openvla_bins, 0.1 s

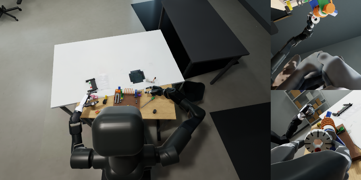R 84 6 1119, -100 9 -2, -6 -45 89, 51, tips -23 98 166, -25 168 181, -27 98 112, -46 102 113, -63 103 107. L -303 60 1059, 98 -18 -3, -17 -97 15, 66, tips 47 96 160, 49 182 162, 42 111 102, 62 113 95, 77 117 89. Camera 1125, 2 -47 -88

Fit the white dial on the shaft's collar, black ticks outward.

126 128 134 121 129 136 8 128 128 128 128 128 128 128 128 128 128 128 128 128 128 128 128 128 128 128 128 128 250 128 128 128 128 128 128 128 128 128 128 128 128 128 128 128
